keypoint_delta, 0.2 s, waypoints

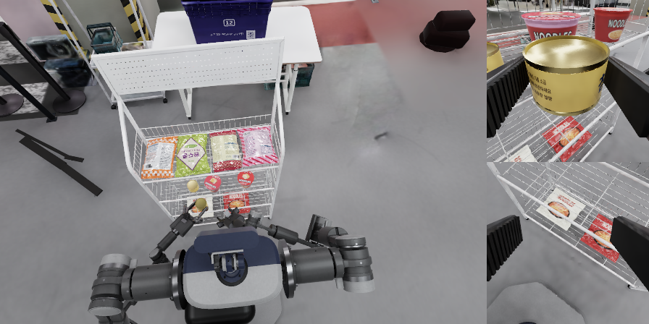R -145 1444 466, -42 76 49, 76 0 65, 72. L -263 1377 497, 56 20 80, 82 -1 -57, 61. Camera 1163, -2 87 48, 100 2 0

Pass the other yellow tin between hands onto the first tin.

R500501500497501497505502502 L487469531477499525486498502
